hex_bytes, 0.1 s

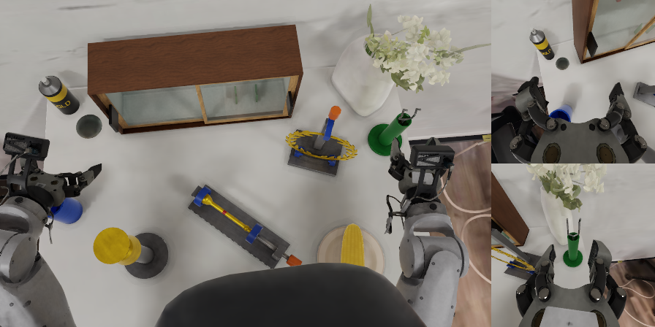R 348 805 286, 3 19 98, 100 -3 -3, 66. L -360 796 244, 13 57 81, 98 1 -17, 121. Camera 975, 0 96 28, 100 0 0

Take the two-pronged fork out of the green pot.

80B80A81D7E081C81A760800800800800800800000
